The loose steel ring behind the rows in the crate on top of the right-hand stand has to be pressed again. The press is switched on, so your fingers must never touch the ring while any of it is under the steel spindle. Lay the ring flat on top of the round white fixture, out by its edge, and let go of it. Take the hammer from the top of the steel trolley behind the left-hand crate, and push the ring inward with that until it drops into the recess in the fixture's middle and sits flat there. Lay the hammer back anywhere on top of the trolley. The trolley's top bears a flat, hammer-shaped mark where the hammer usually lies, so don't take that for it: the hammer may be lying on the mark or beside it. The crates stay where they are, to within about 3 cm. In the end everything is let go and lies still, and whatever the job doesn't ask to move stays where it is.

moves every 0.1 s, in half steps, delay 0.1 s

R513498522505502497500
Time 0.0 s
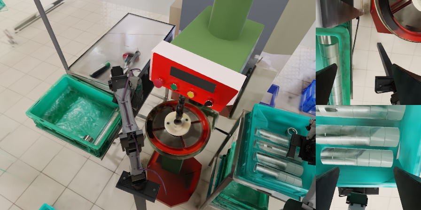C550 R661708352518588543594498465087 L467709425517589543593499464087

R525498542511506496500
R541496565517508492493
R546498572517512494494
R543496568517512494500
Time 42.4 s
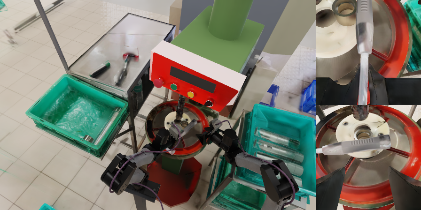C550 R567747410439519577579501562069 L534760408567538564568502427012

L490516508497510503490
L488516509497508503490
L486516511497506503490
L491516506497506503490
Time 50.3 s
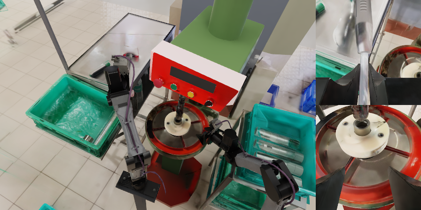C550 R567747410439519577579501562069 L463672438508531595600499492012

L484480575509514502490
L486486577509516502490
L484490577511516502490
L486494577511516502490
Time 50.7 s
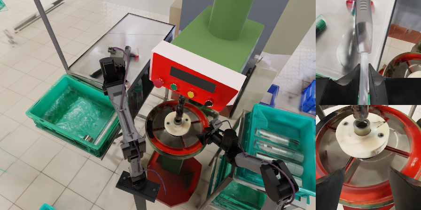C550 R567747410439519577579501562069 L458671454514528595599499486012

L488500576508516500490
L490504576508518500490
L491504573509518502490
L493512571507518503490
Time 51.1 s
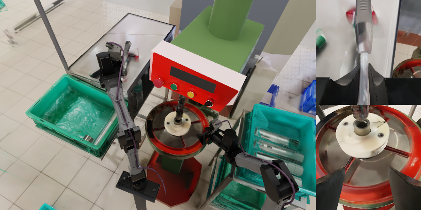C550 R567747410439519577579501562069 L455674468520526594598499479012

L495516571507518503490
L499508551507514503490
L505518540503512503490
L509522533499510504490
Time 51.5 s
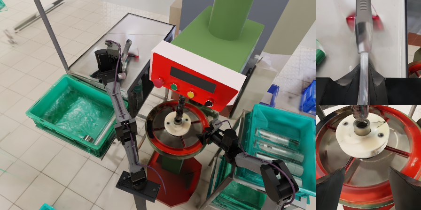C550 R567747410439519577579501562069 L452681478525526593597498474012

L513526530497510505490
L514536528495508505490
L514526519497506505490
L519526512495506503490
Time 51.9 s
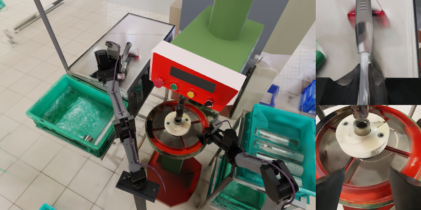C550 R567747410439519577579501562069 L451686483526529592596499473012

L521530510493506504490
L516528509493504504490
L515536511491504504490
L512536510491502504490
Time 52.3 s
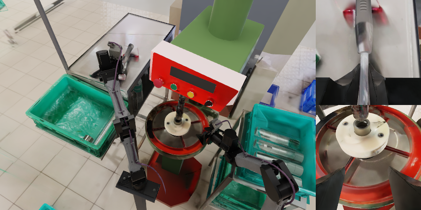C550 R567747410439519577579501562069 L453689483528532591596500471012

L512534510491502504490
L512526508492502502490
L514524507492502502490
L512522508494502501490
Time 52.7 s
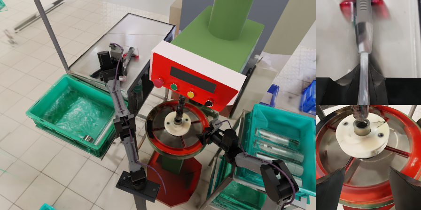C550 R567747410439519577579501562069 L453694484528537589596499470012

L514516507497504503490
L513508505
L515512505497504503490
L515514505497504503490
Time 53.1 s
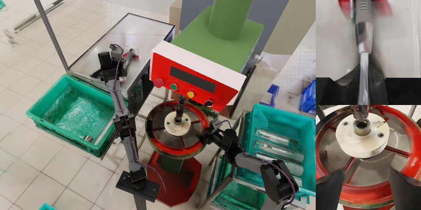C550 R567747410439519577579501562069 L453695484528538588596499470012

L515514505497504503490
L516516507495504503490
L514516507495504503490
L514516507
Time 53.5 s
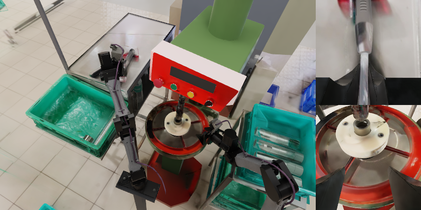C550 R567747410439519577579501562069 L453695484527538588595500470012

L514516507
L513516505
L513516505
L513516505
L513516505
L513516505
L513516505
L513514505
L511514506
L511514506
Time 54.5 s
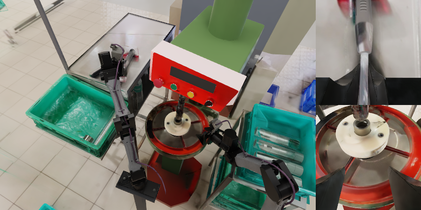C550 R567747410439519577579501562069 L453695484528539588595501470012

L511514506
L511516506
L511516506
L511512506496500499531
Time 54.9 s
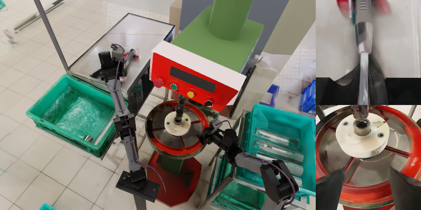C550 R567747410439519577579501562069 L453695484528539588595502469012

L511510506496500499531
L509490504501500496525
L494478501505498493500
L492470492506496489500
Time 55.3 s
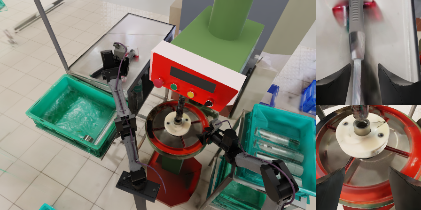C550 R567747410439519577579501562069 L457689484529534589594506467043

L498468482507498486500
L502464463509498484500
L505452440508496482500
L504450436506496482505
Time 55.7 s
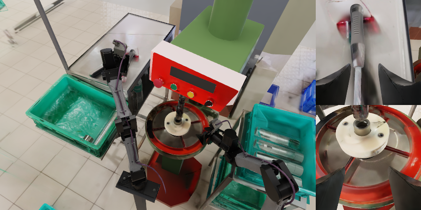C550 R567747410439519577579501561069 L458682483531525592594507467043

L503462446505496485505
L497492466497498484500
L491518479490496484500
L485530489489496486500
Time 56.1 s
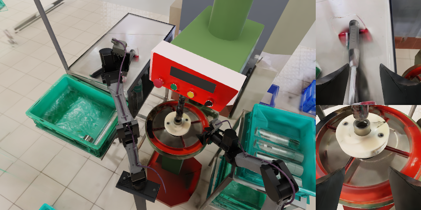C550 R567747410439519577579501562069 L460672477532517593594507467048

L485526489489496488500
L487518486492496490500
L487514486492496490500
L487514486492494490500
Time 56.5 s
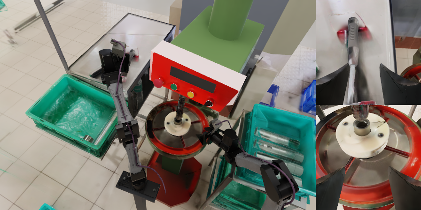C550 R567747410439519577579501562069 L460674477532517593594506466048

L487514486492494490500
L487516488492494492500
L487516488492494492500
L487516488492494492500
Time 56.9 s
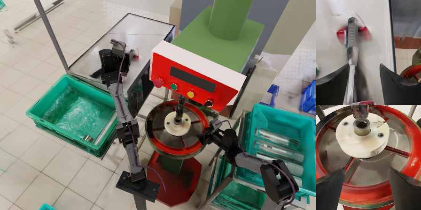C550 R567747410439519577579501561069 L460674477532517593594506466048

L487516488490494492500
L487516488490494492500
L487514488492494492500
L485512489492494492500
L485514489492494492500
L487512488492494492500
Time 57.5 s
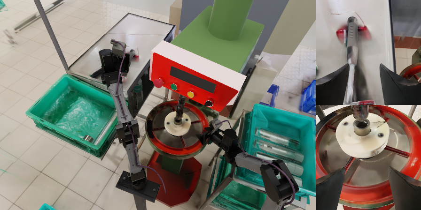C550 R567747410439519577579501561069 L460674477532518593594505466048

L485514489492494492500
L485512489492494492500
L485514489492494492500
L485512489492494492500
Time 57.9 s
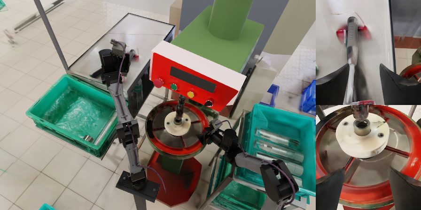C550 R567747410439519577579501561069 L460674477532518593594505466048

L485514489492494492500
L485514489492494492500
L487514488492494492500
L485514489492494492500
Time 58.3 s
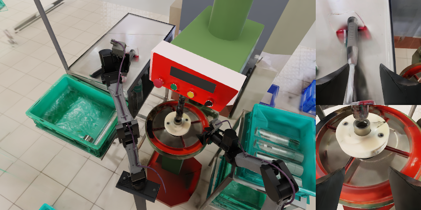C550 R567747410439519577579501561069 L460674477532518593594505466048

L485514489492494492500
L485514489492494492500
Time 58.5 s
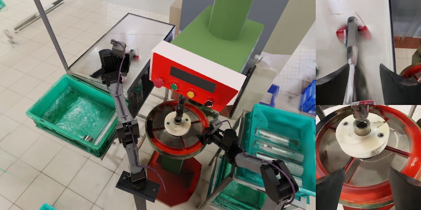C550 R567747410439519577579501561069 L460674477532518593594505466048

done
